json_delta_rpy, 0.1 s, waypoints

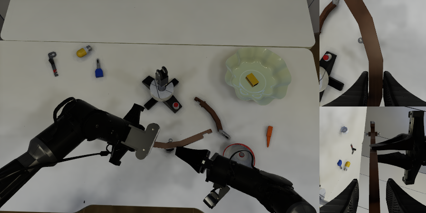R 255 -60 209, 35 92 -20, -16 27 95, 27. L 284 43 196, 11 -41 -90, -91 32 -25, 14. Camera 106 -16 863, 38 3 -93, 9 -100 0

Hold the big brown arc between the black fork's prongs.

{"right": {"position": {"x": 12.9, "y": 13.2, "z": 2.0}, "rotation": {"roll": 0.1, "pitch": -1.1, "yaw": -1.5}, "grip": 0.28}, "left": {"grip": 0.00}}
